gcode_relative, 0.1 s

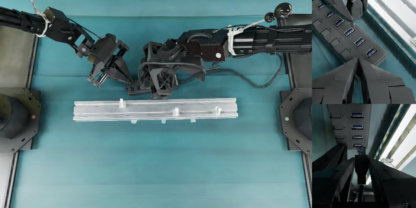R 101 47 75, -10 50 -86, -99 -17 2, 15. L 127 98 33, -44 -70 -56, -84 54 -2, 0. Camera -132 5 678, 27 1 -96, 0 -100 -1

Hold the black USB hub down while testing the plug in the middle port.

T1 G91 G1 X0.2 Y-4.7 Z-3.3 A0.0 B0.0 C0.0 S0.0
T2 G91 G1 X0.9 Y-2.9 Z8.4
